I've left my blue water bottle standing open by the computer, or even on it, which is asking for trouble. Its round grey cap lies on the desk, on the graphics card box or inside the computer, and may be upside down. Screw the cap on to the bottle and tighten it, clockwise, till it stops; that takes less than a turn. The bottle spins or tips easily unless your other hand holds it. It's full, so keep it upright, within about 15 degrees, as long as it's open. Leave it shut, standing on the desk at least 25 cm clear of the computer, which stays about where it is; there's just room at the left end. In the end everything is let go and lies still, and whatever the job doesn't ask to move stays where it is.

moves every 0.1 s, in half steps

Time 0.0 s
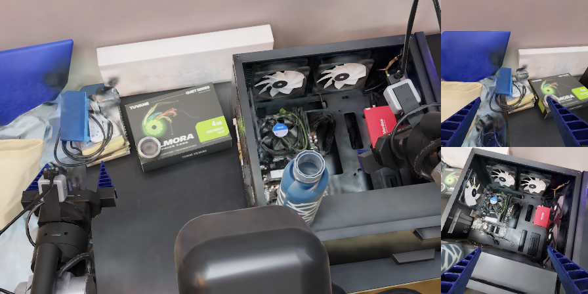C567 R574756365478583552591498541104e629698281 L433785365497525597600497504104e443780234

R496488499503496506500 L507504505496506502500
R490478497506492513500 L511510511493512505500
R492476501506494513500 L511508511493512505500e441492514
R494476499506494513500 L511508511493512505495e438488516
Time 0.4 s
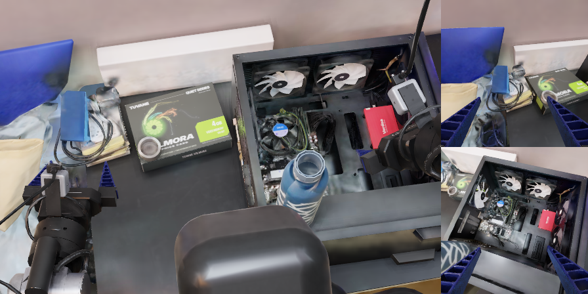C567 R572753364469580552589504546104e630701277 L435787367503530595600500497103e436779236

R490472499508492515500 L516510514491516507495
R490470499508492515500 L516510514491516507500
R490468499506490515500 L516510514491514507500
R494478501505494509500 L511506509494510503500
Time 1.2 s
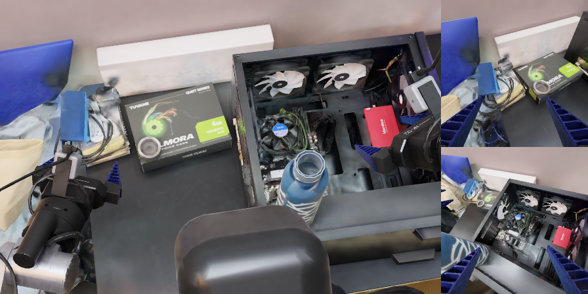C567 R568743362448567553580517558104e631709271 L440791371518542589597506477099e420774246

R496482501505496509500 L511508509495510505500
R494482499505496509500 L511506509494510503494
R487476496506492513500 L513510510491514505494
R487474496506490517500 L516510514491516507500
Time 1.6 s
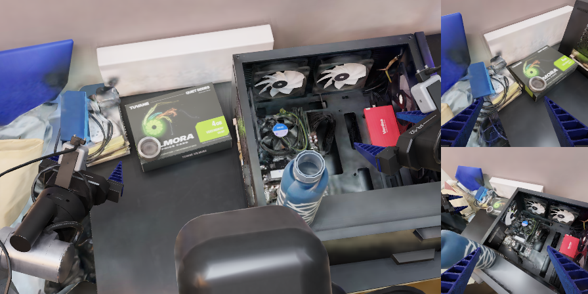C567 R565738361439560552575521563104e631712269 L443793373524548584595508468094e415772251

R489474495506490517500 L514510514491516507500
R496486499503496510500 L509508509495508505500
R494486499503496510500 L507506511495508505500
R487480494506492513500 L515512510491514505500
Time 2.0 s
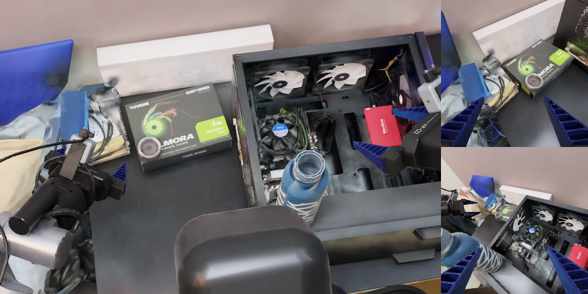C567 R563735361433553551570524567104e631715269 L445795375528553580592509462094e411769257

R487476494506490517500 L514510514491516507500
R487478494506490517500 L514512514491516507500
R485480494506490515493 L514510514489516505493
R483478492506490515493 L514510514489516505493
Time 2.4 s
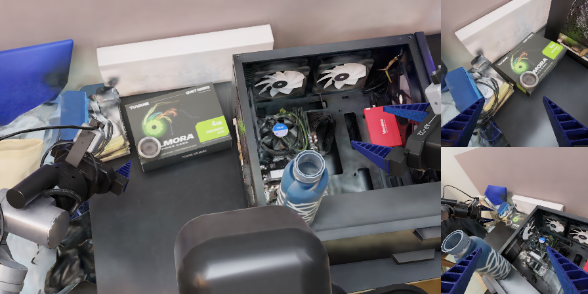C567 R560730359423543548562528574101e631720268 L448797377535560572586509450091e408765265

R483478492504490518500 L514512514491516507500
R485480494504492516500 L514512512491514507500
R485482492506492515495 L512512513491514507500
R481482490506490517495 L512510515491516507500
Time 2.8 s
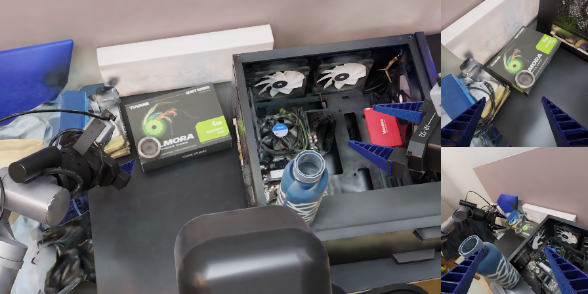C567 R556725357416531544553532579095e630725269 L451799380540566564580510440088e407762274

R481482490506490517500 L512512513489516507500
R481482492506490515500 L512512513489514505500
R481484490506490515494 L512512513491514505494
R480486488506490515494 L514512512491514507494
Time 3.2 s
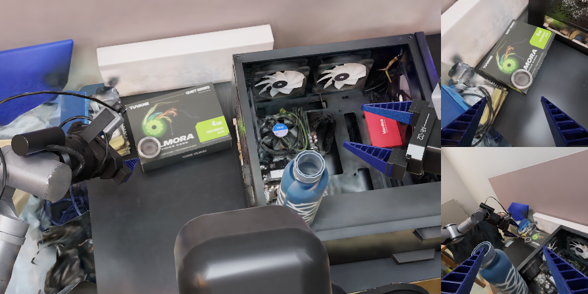C567 R552721355410519538543533584091e629730271 L453802382543572554572509431086e408758283

R478484489506490517500 L516512512489516507500
R478484489506490515500 L516510512491516505500
R487492494503494510500 L507506509494508503500
R489492495503494510493 L505508505494506503500
